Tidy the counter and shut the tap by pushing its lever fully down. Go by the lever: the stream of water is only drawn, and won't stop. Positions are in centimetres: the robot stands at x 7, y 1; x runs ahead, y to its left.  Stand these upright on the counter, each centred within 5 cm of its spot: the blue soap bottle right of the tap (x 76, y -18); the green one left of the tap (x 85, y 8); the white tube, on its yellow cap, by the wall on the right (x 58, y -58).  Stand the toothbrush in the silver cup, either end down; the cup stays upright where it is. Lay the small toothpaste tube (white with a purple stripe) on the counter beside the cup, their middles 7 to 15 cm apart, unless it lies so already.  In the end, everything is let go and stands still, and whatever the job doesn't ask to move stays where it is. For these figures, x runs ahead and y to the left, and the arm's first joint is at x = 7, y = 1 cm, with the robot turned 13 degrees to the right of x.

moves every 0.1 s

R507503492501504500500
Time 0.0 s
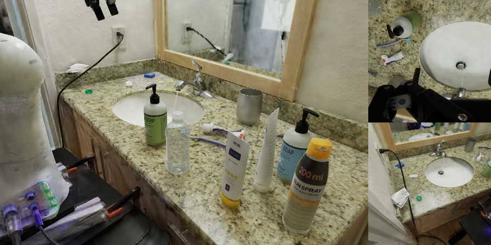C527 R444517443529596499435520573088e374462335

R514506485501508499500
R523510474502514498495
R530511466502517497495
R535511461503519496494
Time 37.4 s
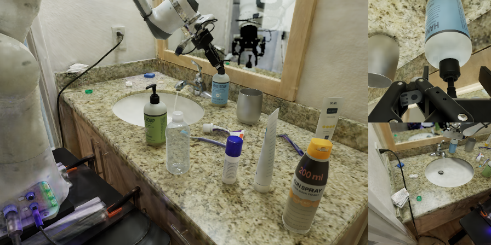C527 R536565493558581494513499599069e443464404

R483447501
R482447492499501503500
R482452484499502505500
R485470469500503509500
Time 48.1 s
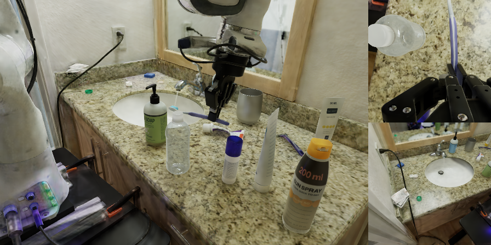C527 R516569393478598500556512582009e427449370

hold
hold
hold
hold
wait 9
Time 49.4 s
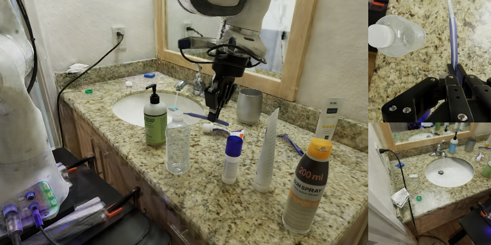C527 R516570393478598500556513582009e427449370

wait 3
R506495506499499496492
R511491512497498492492
R518484522494497486492
R522478530492495481492
R524473535492494478492
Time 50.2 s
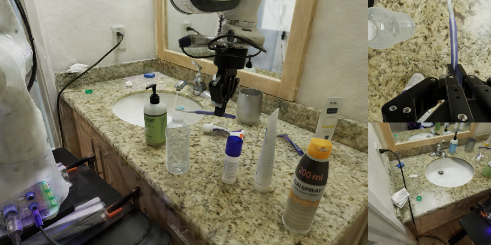C527 R522567398491599493555511583009e425449371

R524471536492494477492
R524471534492495477492
R523472532492495477492
R523473531492495478492
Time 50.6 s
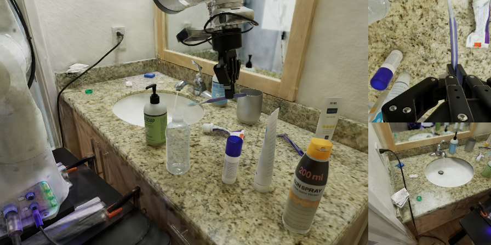C527 R530560409514598483551507585009e422448372

R524473531492494478492
R525473532492494478492
R527472533492494478492
R528471534492494478492
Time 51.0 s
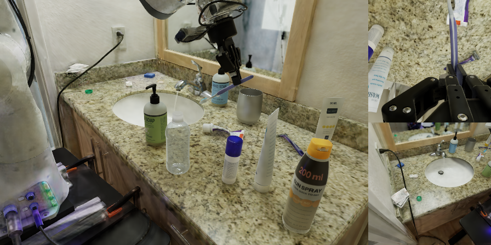C527 R536553418537590476547504588009e421448374

R530471535492495478492
R532473537492495478492
R533475538492495479492
R534477538491495479492
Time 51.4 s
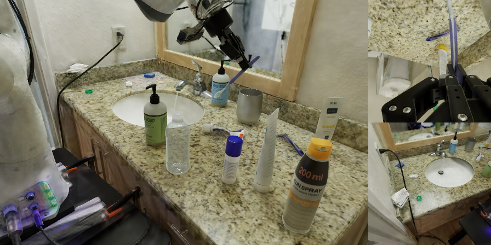C527 R544545428559576472542502591009e422449376

R534477537490495480492
R534476537490496479492
R534475538491496479492
R534475538491496479492
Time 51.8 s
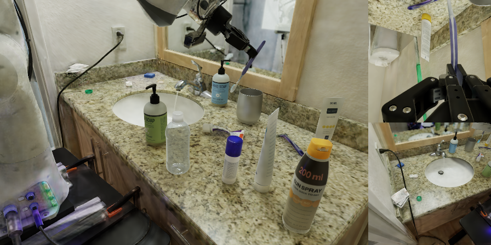C527 R551538438575558469536502593009e428450381

R533476537491496480492
R531481533492497482492
R528485530493497484492
R522499523495498488492
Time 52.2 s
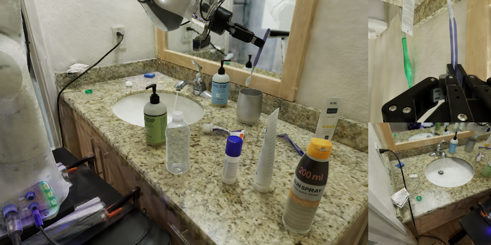C527 R558533447586541470532503595009e433453386

R517511518496499491492
R511525511497500495492
R508534507498501497492
R505541505
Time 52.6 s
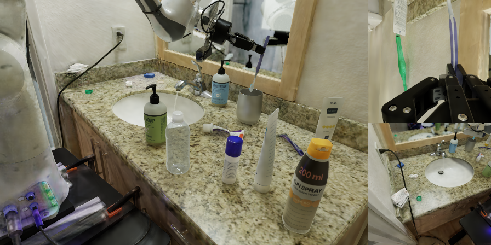C527 R560540450589535470531504595009e438456390

R504543503
R504531503
R504528502
R504523501
